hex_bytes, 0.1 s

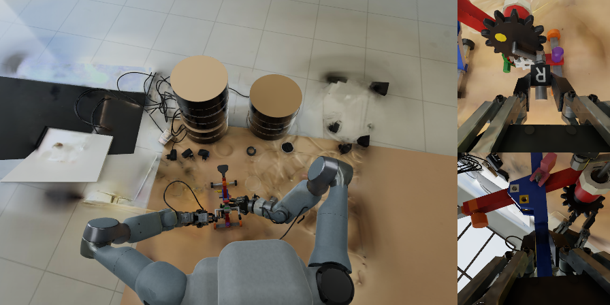R -13 1293 291, -86 44 25, 8 60 -80, 18. L -83 1420 234, 71 69 14, 9 11 -99, 26. Camera 1517, 0 92 40, 100 0 0

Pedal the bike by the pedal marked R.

800800800800800800FFF7F37E1813800800800FFF
